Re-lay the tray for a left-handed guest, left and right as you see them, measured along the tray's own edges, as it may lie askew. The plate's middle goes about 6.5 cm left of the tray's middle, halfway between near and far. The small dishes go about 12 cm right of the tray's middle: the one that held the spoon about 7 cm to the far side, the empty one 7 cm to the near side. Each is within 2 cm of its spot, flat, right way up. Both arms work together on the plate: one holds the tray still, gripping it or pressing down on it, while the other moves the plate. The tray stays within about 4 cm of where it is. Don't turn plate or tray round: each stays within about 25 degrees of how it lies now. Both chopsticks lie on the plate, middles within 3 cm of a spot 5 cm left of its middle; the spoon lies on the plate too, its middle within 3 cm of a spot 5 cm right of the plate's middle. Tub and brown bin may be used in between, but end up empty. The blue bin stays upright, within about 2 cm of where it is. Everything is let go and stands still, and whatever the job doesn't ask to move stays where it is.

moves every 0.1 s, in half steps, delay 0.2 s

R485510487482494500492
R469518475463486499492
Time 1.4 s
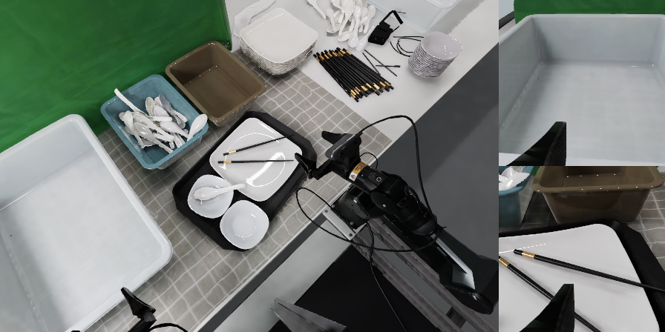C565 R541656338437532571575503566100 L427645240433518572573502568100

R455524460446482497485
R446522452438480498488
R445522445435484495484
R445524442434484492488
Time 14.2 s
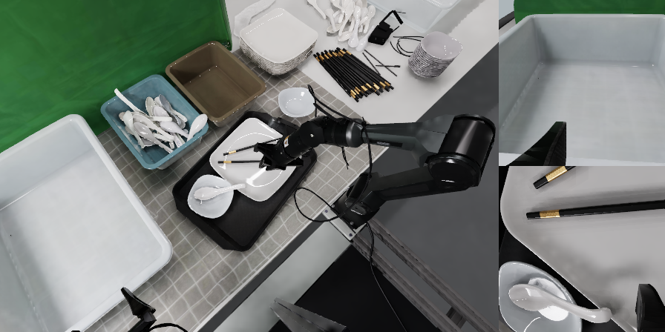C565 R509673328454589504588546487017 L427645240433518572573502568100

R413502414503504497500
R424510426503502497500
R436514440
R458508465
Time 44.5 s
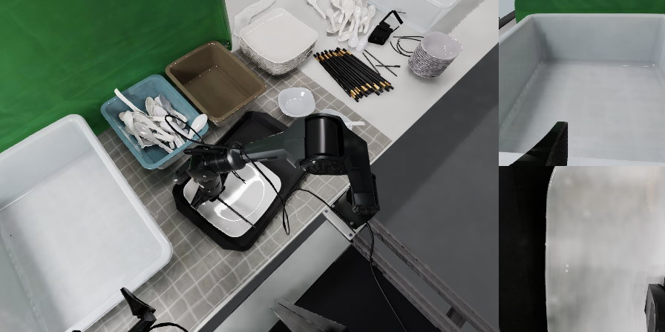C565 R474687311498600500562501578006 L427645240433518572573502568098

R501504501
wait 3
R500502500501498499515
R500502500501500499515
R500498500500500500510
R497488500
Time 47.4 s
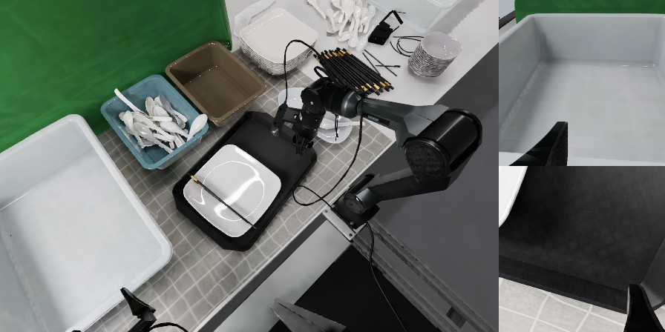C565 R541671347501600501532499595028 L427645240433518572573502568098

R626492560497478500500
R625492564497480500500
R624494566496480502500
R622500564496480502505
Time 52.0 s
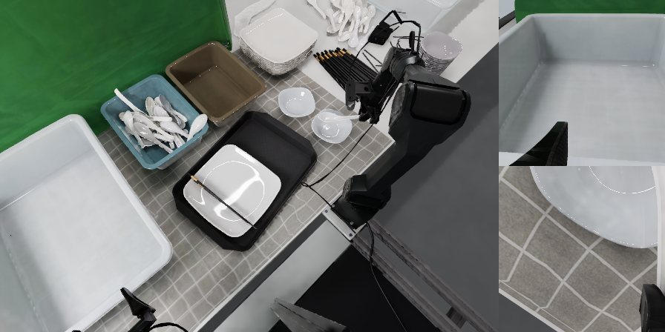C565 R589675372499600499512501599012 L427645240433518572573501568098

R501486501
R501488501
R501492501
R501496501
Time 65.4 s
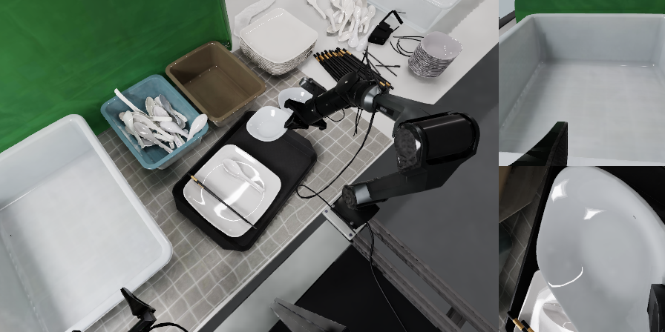C565 R526668360444582511581557484003 L427645240433518572573501568098

R475572513500506500498
R489562512
R496542507
R500526503
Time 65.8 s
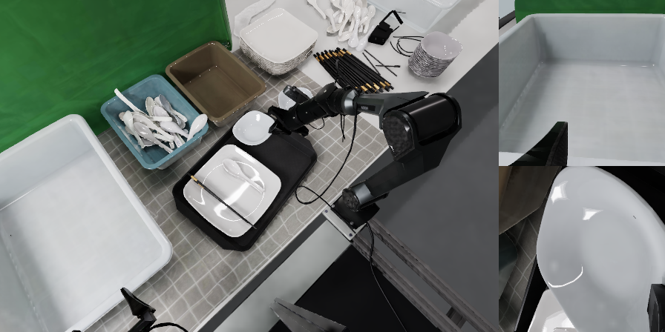C565 R517677361442581513579559482003 L427645240433518572573501568098

R501516501
R503514500
R503516497
R503516497
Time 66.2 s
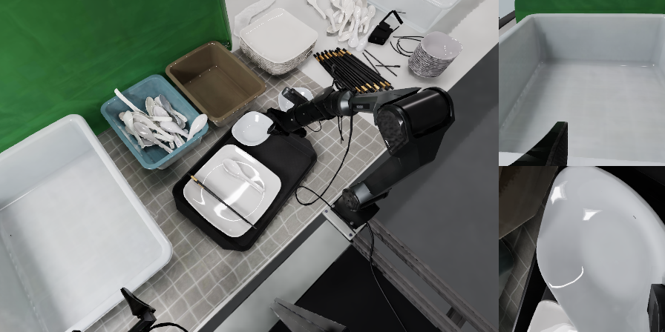C565 R516679362442580514579559483003 L427645240433518572573501568098

R504512498
R503506500
hold
hold
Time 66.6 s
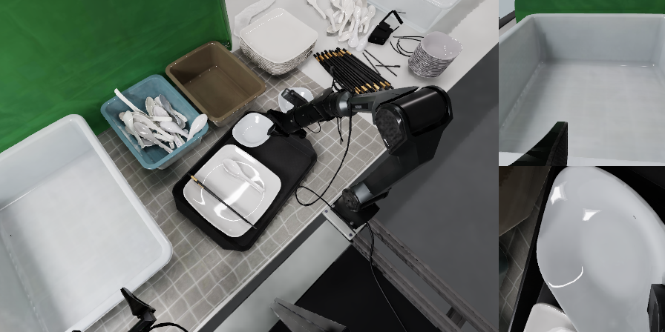C565 R517681362443581514579558482003 L427645240433518572573501568098

hold
R503508497499500499514
R504516496499500499506
R507520495
R508522494
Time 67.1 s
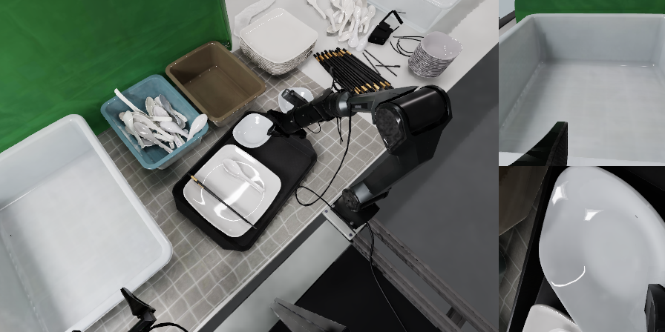C565 R517681362443581513579558482009 L427645240433518572573501568098

R510522495
R510522495
R507514498500500500507
R504506501501500501507
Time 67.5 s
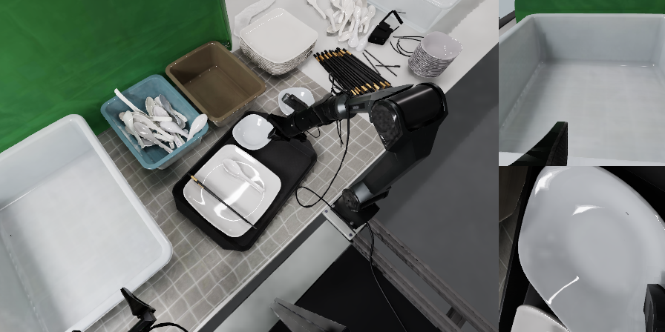C565 R518685361444582513580558482008 L427645240433518572573501568098

R503502503
R504502501
R503504500
R504504498
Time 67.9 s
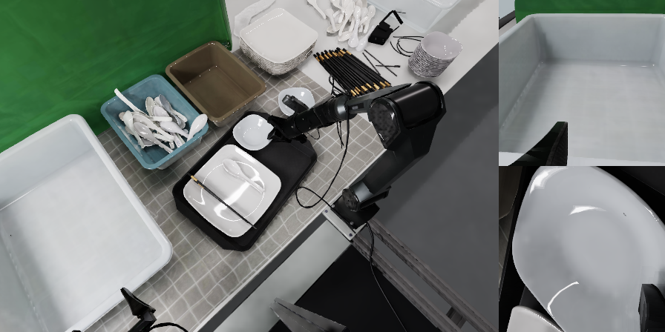C565 R518686361443581513579558483013 L427645240433518572573501568098

R514482496
R527462494
R530436497494508500500
R527422500492512500500
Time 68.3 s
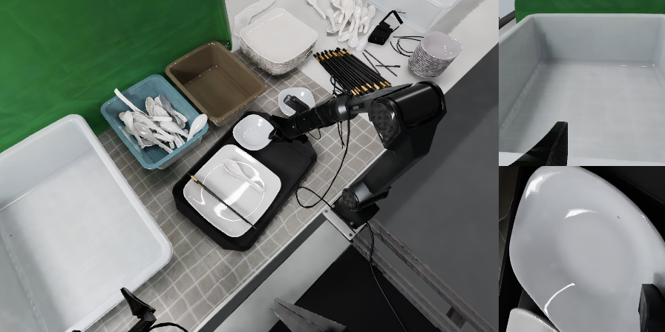C565 R519685361443581514579558482013 L427645240433518572573501568098

R554434530489520501500
R585454558489526498500
R609472574489528498505
R616480577487528499505
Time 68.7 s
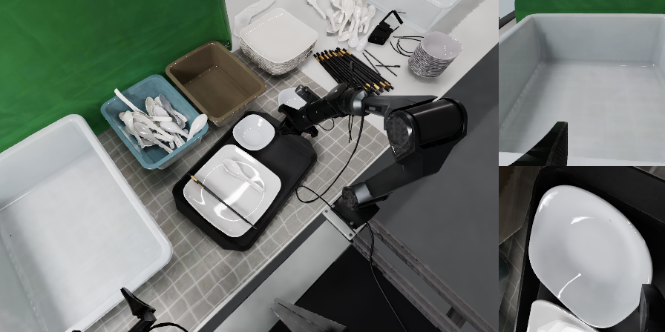C565 R527676364445582515577557471013 L427645240433518572573501568098

R616498575486526498500
R612510573484526499500
R588522558486522498500
R570526544489518498500
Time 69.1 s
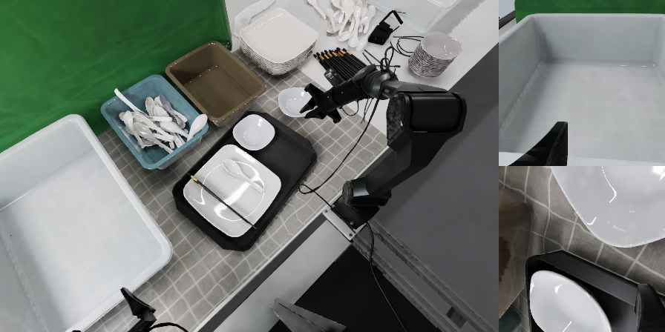C565 R546674378448583519570554454018 L427645240433518572573501568098

R538518523493510499500
R518506510
R503498503
R501496501
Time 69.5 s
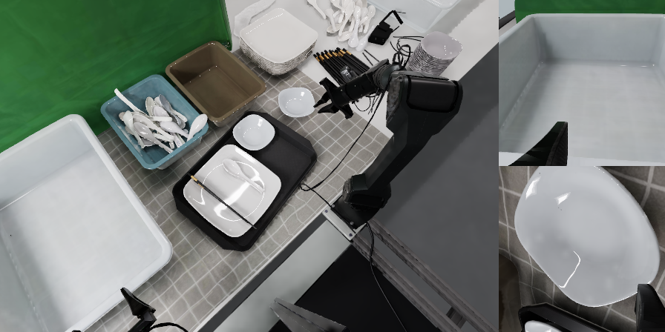C565 R557678384451585520565551444018 L427645240433518572573501568098

R501496501
R501496501
R501496501
hold
hold
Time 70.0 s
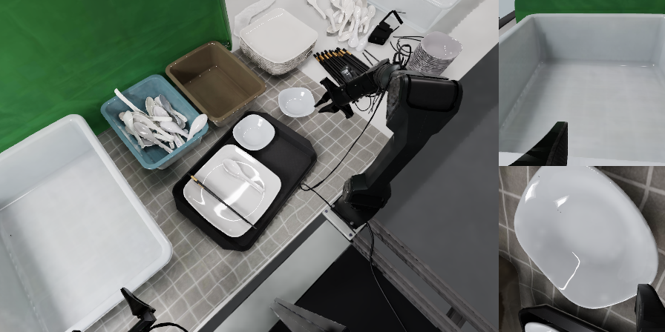C565 R557678385451585520565551444018 L427645240433518572573501568098

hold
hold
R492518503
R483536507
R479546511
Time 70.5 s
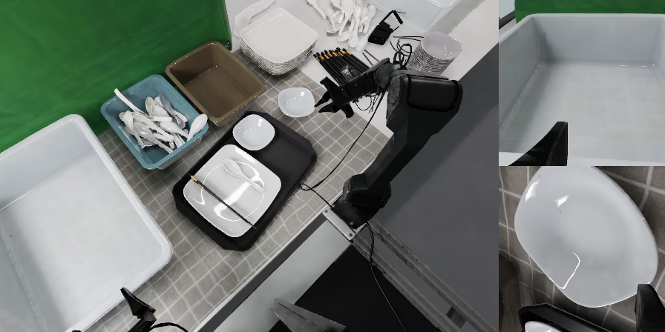C565 R557678385451585519565551444018 L427645240433518572573501568098

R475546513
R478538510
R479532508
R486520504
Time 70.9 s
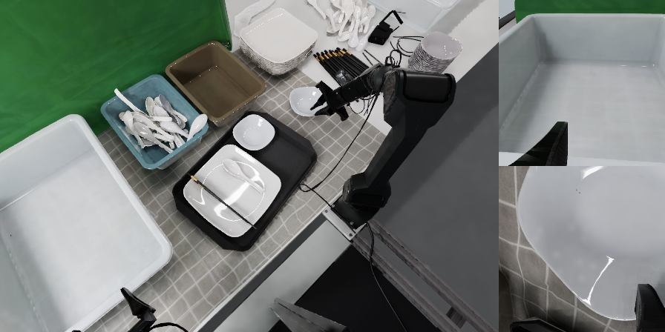C565 R555684386451585519565550443018 L427645240433518572573501568098

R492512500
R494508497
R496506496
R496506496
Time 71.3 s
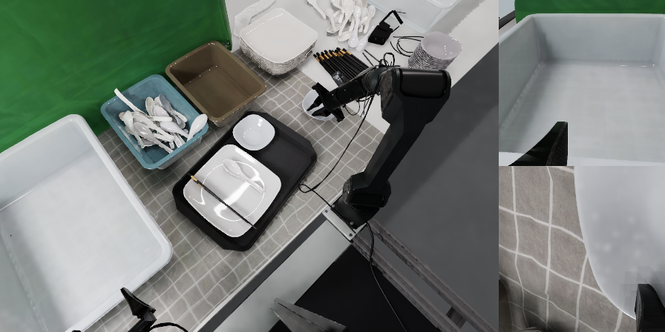C565 R553687387451585519565551444018 L427645240433518572573501568098

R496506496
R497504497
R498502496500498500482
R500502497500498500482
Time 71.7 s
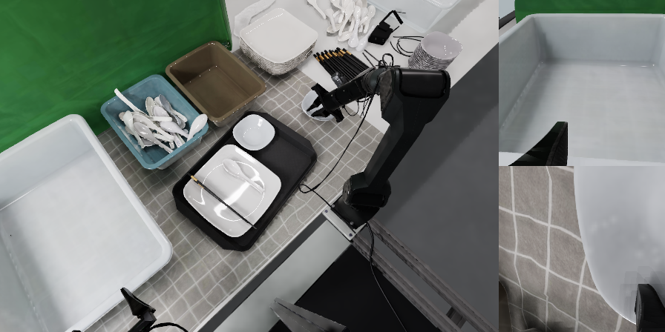C565 R553687387451585520565551444018 L427645240433518572573501568098

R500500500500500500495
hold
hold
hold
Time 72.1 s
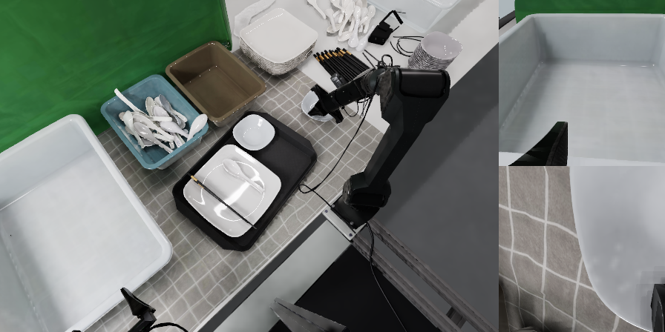C565 R553688387451585519566550444000 L427645240433518572573501568098

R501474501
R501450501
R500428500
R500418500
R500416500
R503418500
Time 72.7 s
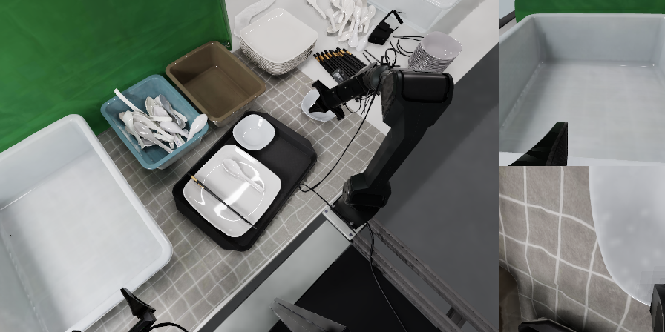C565 R552682387451585519564550442000 L427645240433518572573501568098

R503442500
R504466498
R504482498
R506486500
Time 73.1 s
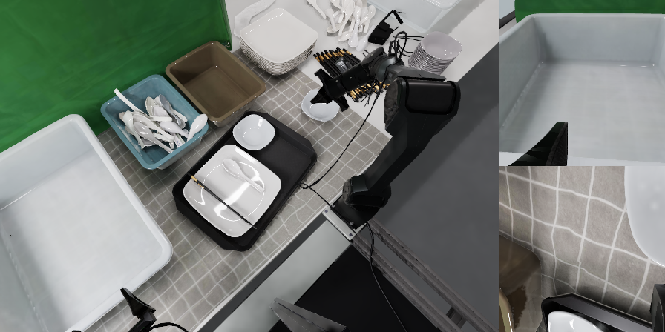C565 R552672387450585519565550443000 L427645240433518572573501568098

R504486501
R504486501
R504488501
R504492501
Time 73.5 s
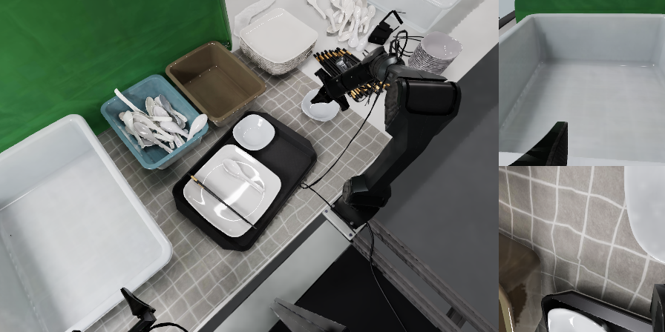C565 R552671386450585518565550443000 L427645240433518572573501568098

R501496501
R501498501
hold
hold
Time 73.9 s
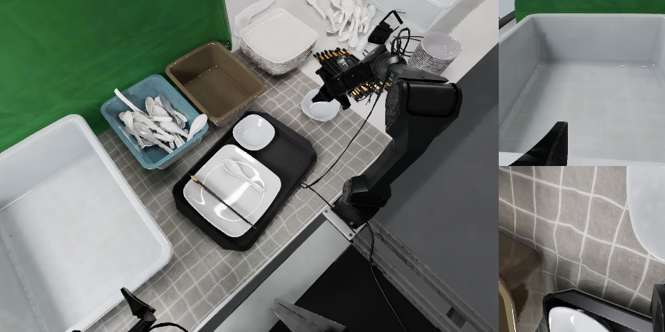C565 R552670387451585519566550444000 L427645240433518572573501568098

R524504506504486498514
R550508510508472497507
R582514517511452494506
R600524517512440492500
R609532517512434492509
R607536516512432492507
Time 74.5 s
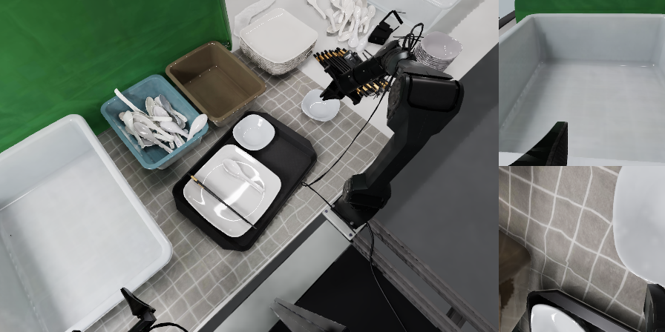C565 R562669390450585516574552458009 L427645240433518572573501568098

R588538512510440492508
R573540509510450492505
R541530502507468495500
R518520498503484500500
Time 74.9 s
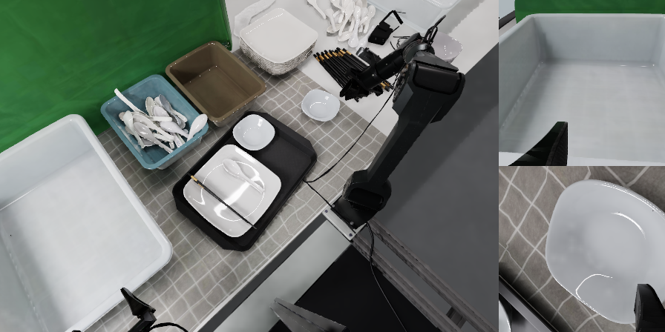C565 R579674393451587506586550490019 L427645240433518572573501568098

R503512497499492501500
R499510499
R497510497
R497512497
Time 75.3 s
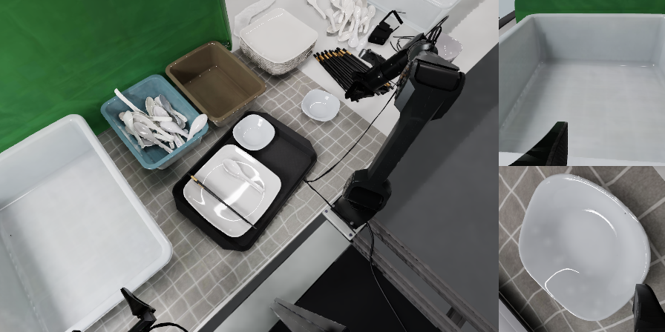C565 R583675394452587504587548499020 L427645240433518572573501568098

R497510497
R497506497
hold
hold
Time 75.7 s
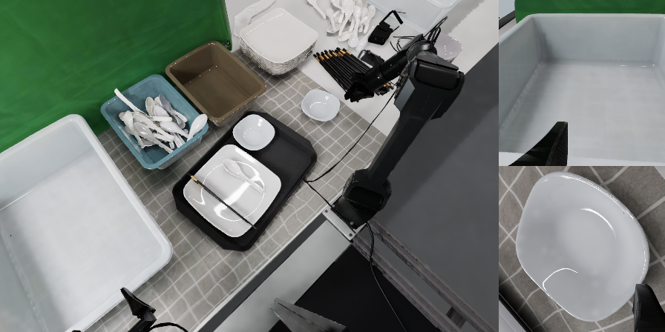C565 R583677394451587502587549500020 L427645240433518572573501568098

hold
R487520499
R476538500497500503500
R472550502
R469552504
R476542508
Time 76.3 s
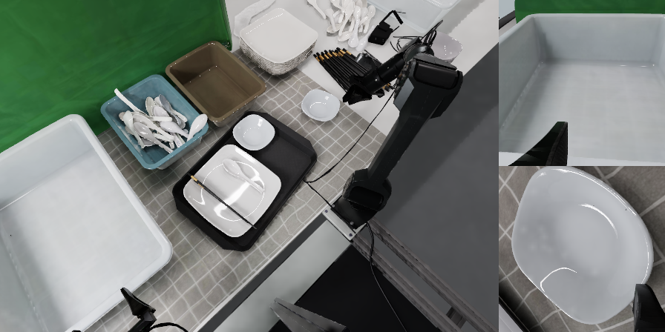C565 R581680393450587500587550500020 L427645240433518572573501568098

R481534510
R489520509
R493510507
R496504507501502501494
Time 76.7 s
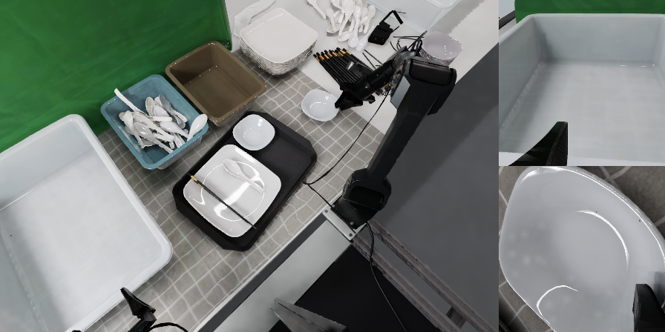C565 R577687392450587499587550500020 L427645240433518572573501568098

R497502506501502501494
R497502506
R496498507
R497500506
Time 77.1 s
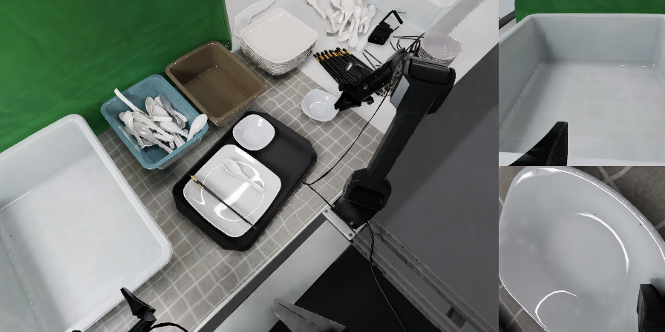C565 R577688392450587499587550500015 L427645240433518572573501568098

R499500504
R500500503501502499485
R501500501501502499485
R501502501501502499494
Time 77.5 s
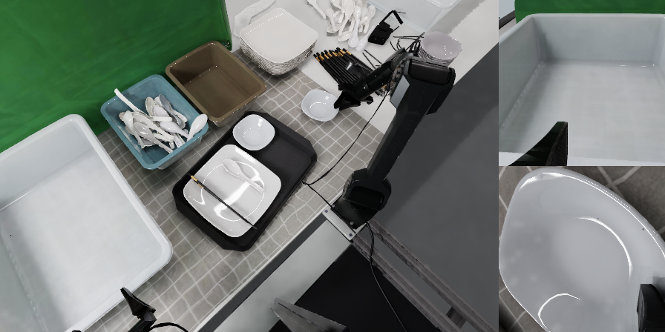C565 R576687393449586500586551500011 L427645240433518572573501568098

R503504500499502499494
R503504500499502499494
R503478500
R503454500
R501434499
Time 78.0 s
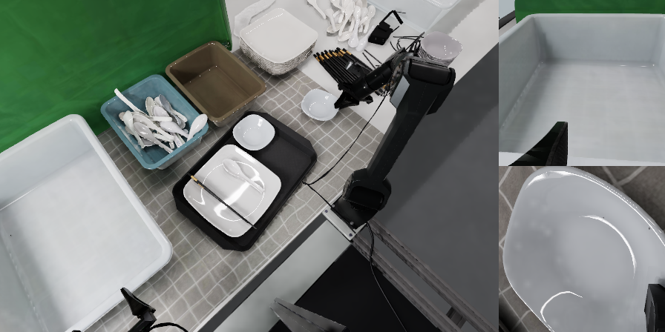C565 R576687393449586500586551499007 L427645240433518572573501568098

R503420500
R505416497505500494500
R503414494510502492500
R500434494510502495500
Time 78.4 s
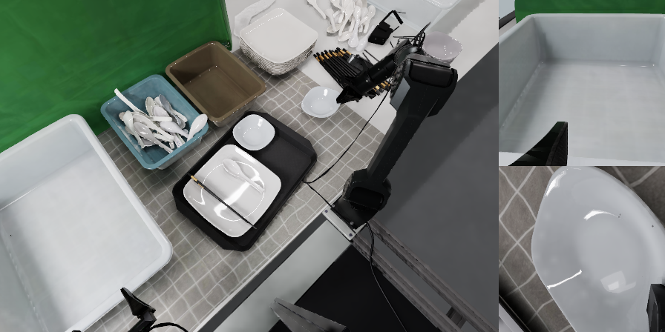C565 R576680394450587501587550498004 L427645240433518572573501568098

R500458494
R498478493
R497484492
R497484492
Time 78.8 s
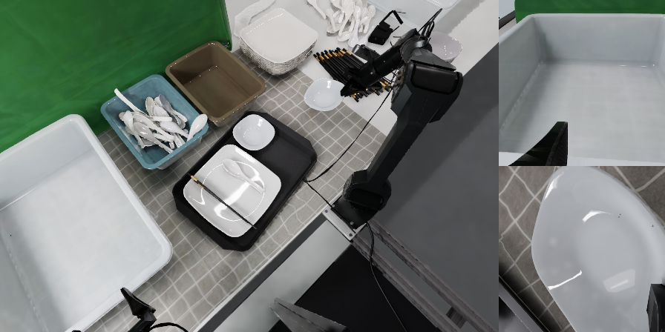C565 R577672394453588507588547499004 L427645240433518572573501568098

R498484490
R498486493
R500490494
R501494499
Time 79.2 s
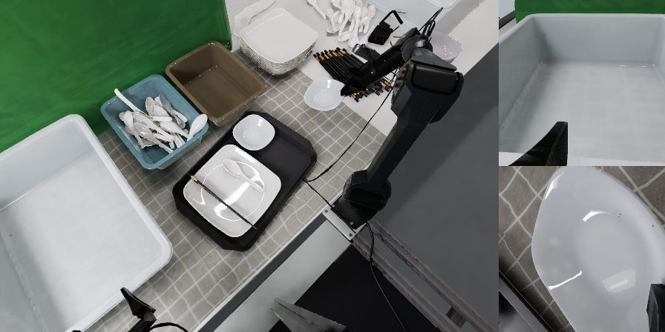C565 R576671394453588506588547499004 L427645240433518572573501568098

R501496501
hold
hold
hold
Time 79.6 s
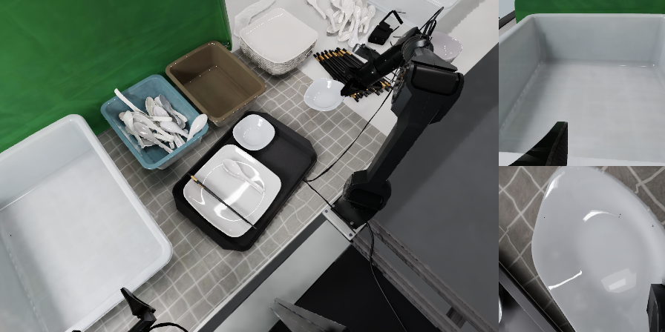C565 R576670393452588506588548499004 L427645240433518572573501568098

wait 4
R491500484499498501497
R480500469
R464502441496498504497
R451506423497498506497
R440506414499498507497
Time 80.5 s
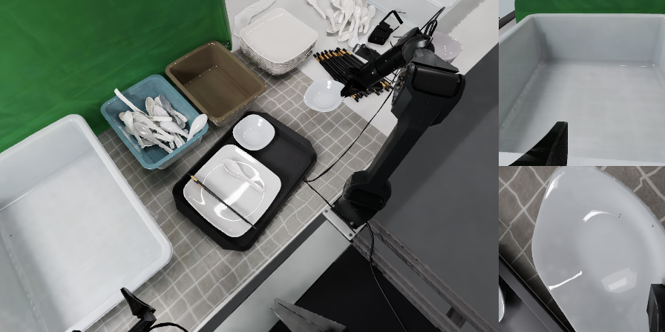C565 R575669390452588505588548499004 L427645240433518572573501568098

R434504411500498508497
R432504412500498508497
R433504410500498508497
R433504410500498508497
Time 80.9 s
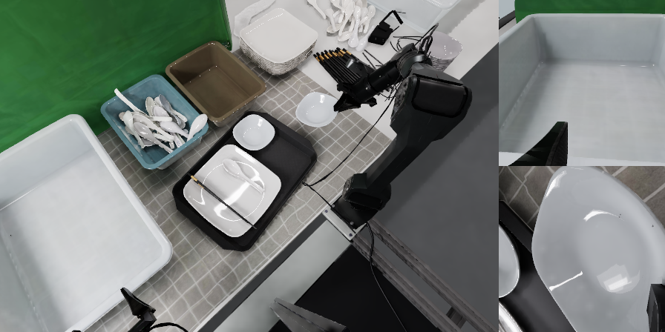C565 R566668375449586503586551498004 L427645240433518572573501568098

R434504409499498510497
R434506409499498510497
R433506407498498509497
R439524415499500507497
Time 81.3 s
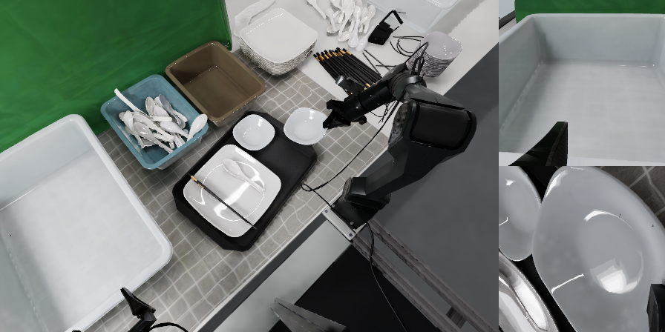C565 R556668359446584502584554499004 L427645240433518572573501568098

R443544422497502506497
R462564452
R478574477
R491566495
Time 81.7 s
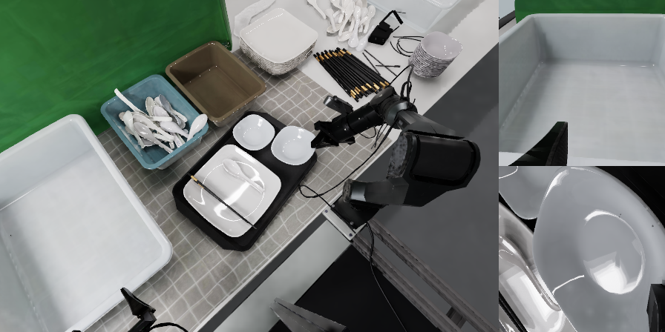C565 R547672344443582500582557499004 L427645240433518572573501568098

R496558499
R496538499
R497522497
R497512495
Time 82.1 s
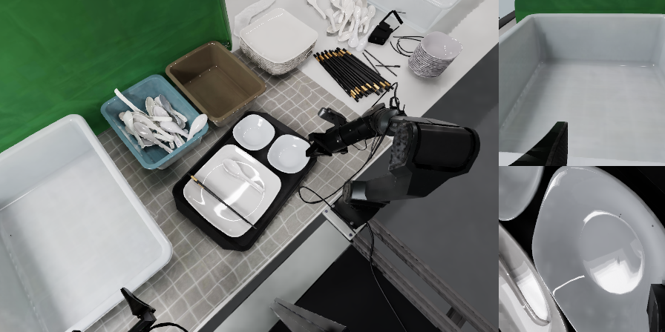C565 R545681343443582502582557500004 L427645240433518572573501568098

R497510492
R497510492
R497510492
R495508493
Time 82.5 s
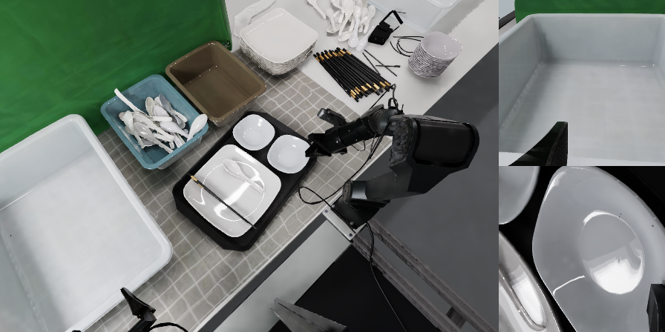C565 R545682343443582502582557500004 L427645240433518572573501568098

R497506495
R500506494
R501504496
R503504497
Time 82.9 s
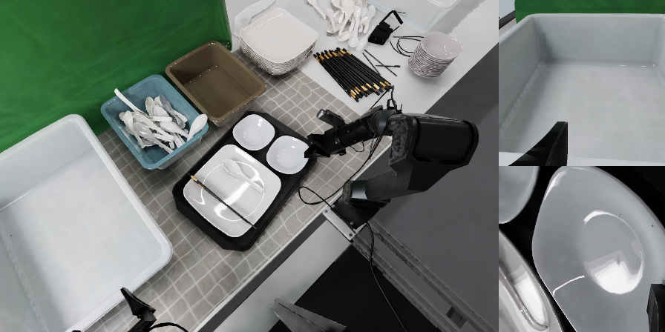C565 R544682343442582502582558499004 L427645240433518572573501568098

R503504497
R503504497
R503504497
R501504499
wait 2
R503510497499498501514
R507518498499498501506
R508520500
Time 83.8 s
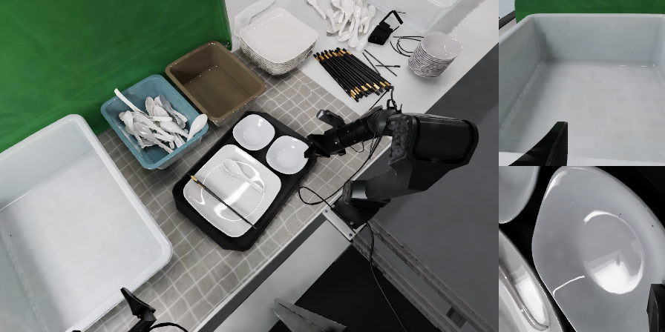C565 R544683343442582501582558499005 L427645240433518572573501568098

R507514507
R503504511504504504506
R502498513506504503506
R501494514504504501500
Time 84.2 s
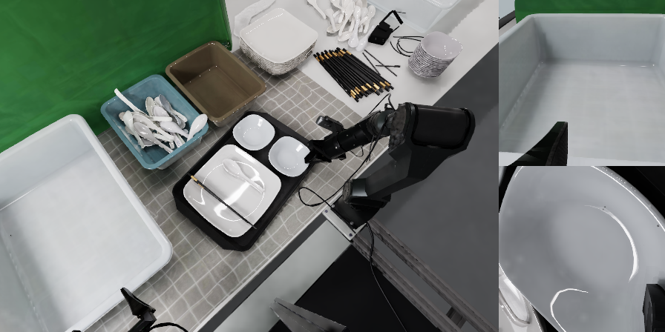C565 R546687340443582498582557500010 L427645240433518572573501568098

R503496511
R503496511
R503496511
R512478511
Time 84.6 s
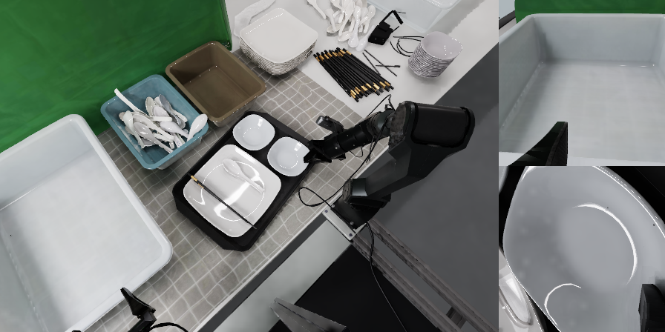C565 R545687341442581498581558500013 L427645240433518572573501568098

R523460510
R500440506511492497509
R473428500518482495509
R437414495531472490517
